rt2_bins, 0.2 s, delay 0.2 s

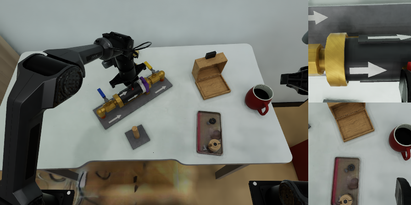R 230 -312 365, 55 -1 -83, -8 -100 -4, 12. L 416 101 102, -1 0 -100, 56 -83 0, 7. Camera -10 0 728, 48 2 -87, -3 -100 -3

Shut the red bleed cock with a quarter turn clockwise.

0 128 128 128 128 128 128 226 127 128 129 129 128 71 255
